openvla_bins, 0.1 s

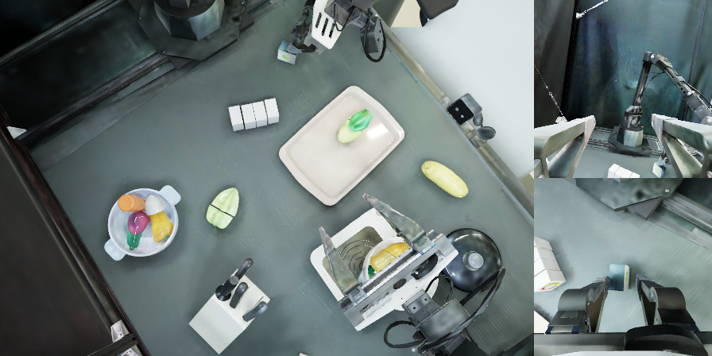R 53 -267 782, -49 25 84, 29 -86 42, 32. L 98 49 488, -61 -79 -9, 79 -61 -2, 60. Camera 758, 0 -21 -98

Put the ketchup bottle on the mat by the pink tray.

128 128 128 128 128 128 141 128 128 128 128 128 128 255
